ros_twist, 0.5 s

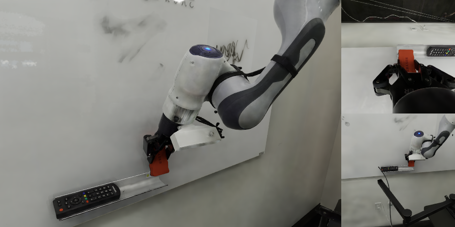R 596 232 298, 45 -6 -89, 19 98 3, 52. Camera 172 644 574, 66 -71 -23, -72 -69 5

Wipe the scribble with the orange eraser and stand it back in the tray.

twist: {linear: {x: 0.008, y: 0.001, z: -0.052}, angular: {x: 0.00, y: 0.00, z: 0.00}}
gripper: {position: 0.012}
